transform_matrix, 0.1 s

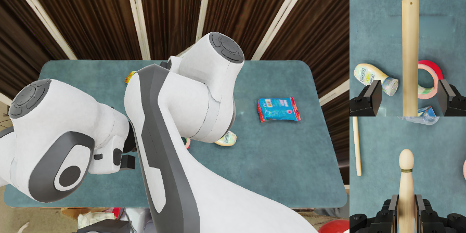R 434 31 303, -3 42 -91, 6 -90 -42, 15. L 336 37 305, 1 -42 -91, -8 90 -42, 54. Camera 220 -35 847, 37 2 -93, 7 -100 1
right matrix: 0.998 0.061 -0.030 0.434 0.068 -0.905 0.420 0.031 -0.002 -0.421 -0.907 0.303; gripper: 0.015
left matrix: -0.997 -0.080 0.009 0.336 -0.077 0.903 -0.423 0.037 0.026 -0.423 -0.906 0.305; gripper: 0.054

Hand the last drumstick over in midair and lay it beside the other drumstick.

right matrix: 0.998 0.061 -0.029 0.434 0.068 -0.905 0.421 0.031 -0.001 -0.422 -0.907 0.303; gripper: 0.000
left matrix: -0.997 -0.073 0.025 0.333 -0.077 0.903 -0.423 0.036 0.008 -0.424 -0.906 0.301; gripper: 0.014
